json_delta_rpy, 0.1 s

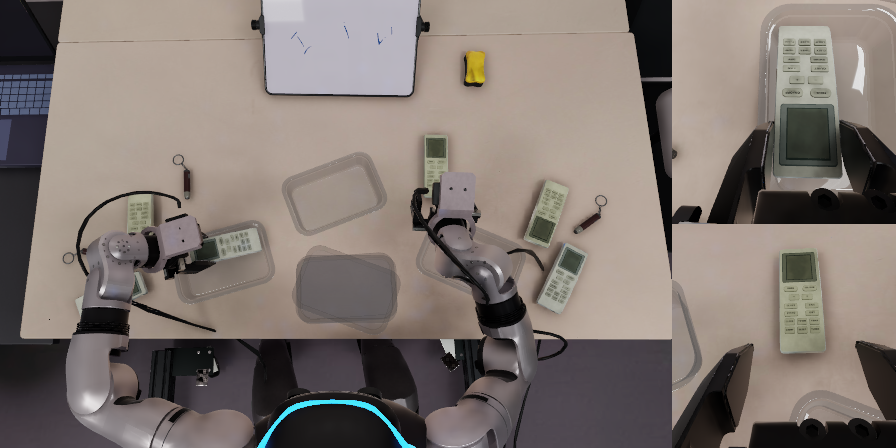R 361 -181 65, 73 -4 -68, -6 -100 0, 69. L 280 222 52, 13 -55 -82, -97 -25 1, 43. Camera 153 -13 846, 21 1 -98, -2 -100 -2

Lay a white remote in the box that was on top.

{"right": {"grip": 0.82}, "left": {"position": {"x": 0.4, "y": -0.3, "z": -0.4}, "rotation": {"roll": -0.1, "pitch": -0.1, "yaw": 0.0}, "grip": 0.00}}
